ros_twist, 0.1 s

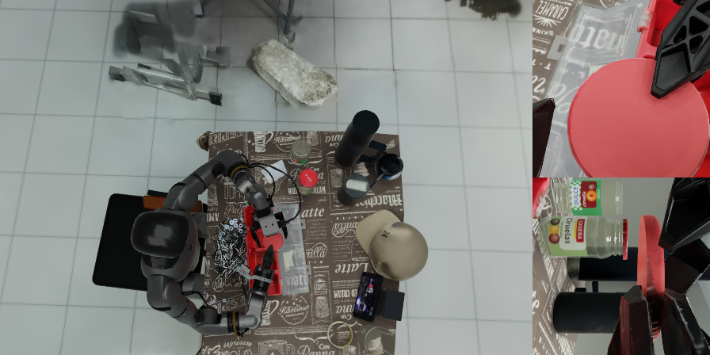R 290 31 146, 15 99 0, 0 0 100, 6. L 292 57 156, 36 -69 -63, -89 -46 0, 81. Camera 296 -77 1476, -4 25 -97, 99 12 -1

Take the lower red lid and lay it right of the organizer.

right_twist: {linear: {x: 0.018, y: -0.091, z: -0.017}, angular: {x: -0.20, y: 0.06, z: -0.20}}
right_gripper: {position: 0.000}
left_twist: {linear: {x: -0.036, y: 0.067, z: 0.062}, angular: {x: 0.00, y: 0.00, z: 0.00}}
left_gripper: {position: 0.082}
